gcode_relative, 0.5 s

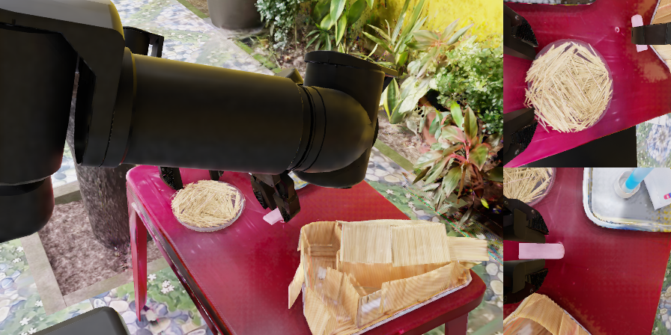R 424 56 51, 25 6 -97, 22 -97 0, 23. L 344 246 7, -5 -58 -81, -100 8 0, 66. Camera -25 -615 740, 40 70 -59, 86 -50 0

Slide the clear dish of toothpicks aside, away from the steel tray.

T1 G91 G1 X66.3 Y-20.1 Z-3.6 A-0.1 B-0.2 C9.4 S11.8
T2 G91 G1 X-5.3 Y-66.3 Z0.3 A0.2 B-0.2 C-1.8 S65.6
